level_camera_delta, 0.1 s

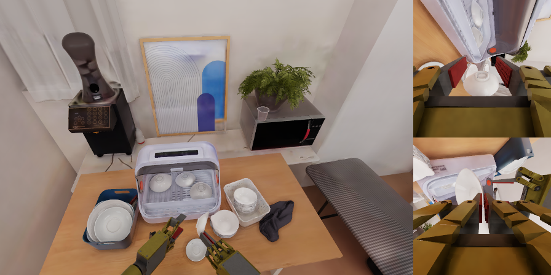R -5 718 293, -66 13 74, -72 -39 -57, 3. L -93 713 337, 44 41 80, 21 -91 35, 54. Base. Camera 896, 0 65 76, 100 0 0

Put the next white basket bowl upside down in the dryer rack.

R500500500500500500497 L506505499499501501496 B500500501
